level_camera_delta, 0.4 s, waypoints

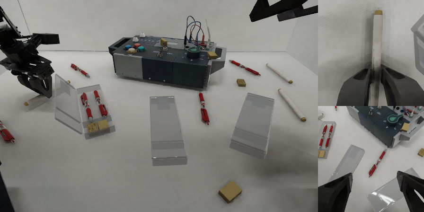R 174 57 316, -41 69 59, 87 9 49, 68. L -324 282 454, 11 98 17, 89 -2 -45, 10. Camera 312, 0 59 81, 100 0 0

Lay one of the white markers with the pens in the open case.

R500500500500500500500 L513407500499468502490
